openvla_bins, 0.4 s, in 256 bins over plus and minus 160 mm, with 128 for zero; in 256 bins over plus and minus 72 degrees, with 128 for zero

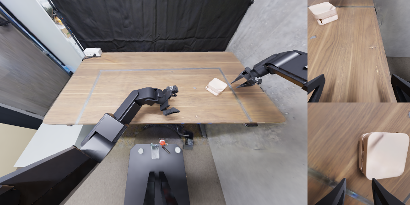R 517 -114 544, -32 42 85, -64 -76 13, 38. L 126 3 480, 88 21 42, 3 87 -50, 99. Base. Camera 507, 0 -50 -87

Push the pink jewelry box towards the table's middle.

128 128 128 128 128 128 97 128 128 128 128 128 128 252 143 128 128
